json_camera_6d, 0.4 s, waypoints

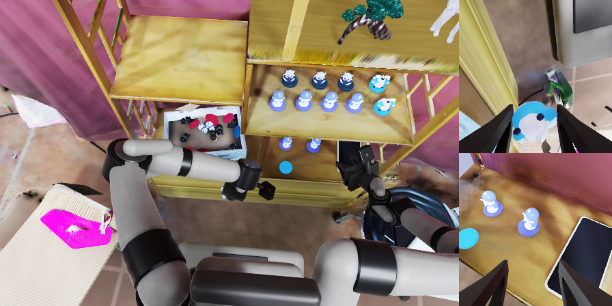R 362 27 1101, -37 -49 79, 90 -39 18, 47. L 8 121 1081, -20 48 85, -28 81 -52, 40. Camera 1135, 1 -41 -91
{"right": {"position": [0.362, 0.027, 1.101], "rotation": [-0.221, -0.779, -0.586, 0.902, -0.392, 0.181], "gripper": 0.047}, "left": {"position": [0.008, 0.121, 1.081], "rotation": [0.939, 0.343, 0.032, -0.278, 0.809, -0.518], "gripper": 0.040}}

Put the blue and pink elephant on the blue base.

{"right": {"position": [0.362, 0.027, 1.101], "rotation": [-0.222, -0.779, -0.586, 0.902, -0.393, 0.180], "gripper": 0.047}, "left": {"position": [0.150, 0.134, 1.111], "rotation": [0.704, 0.688, -0.175, -0.692, 0.610, -0.386], "gripper": 0.034}}
